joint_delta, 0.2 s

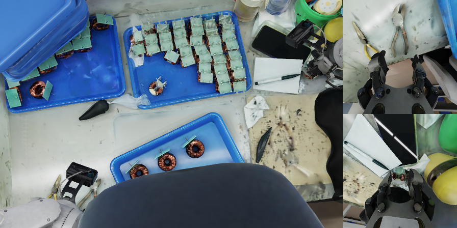R joints -163 49 109 -66 13 -23 19, 463 -418 36, 17 13 -98, 63 -78 1, 44. L joints 48 -20 2 -133 29 44 -55, 133 242 45, -1 1 -100, -42 -91 0, 66. Camera 187 4 1034, 18 -2 -98, -11 -99 0

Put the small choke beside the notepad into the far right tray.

R495503502501502503498456 L487541409430490495405501
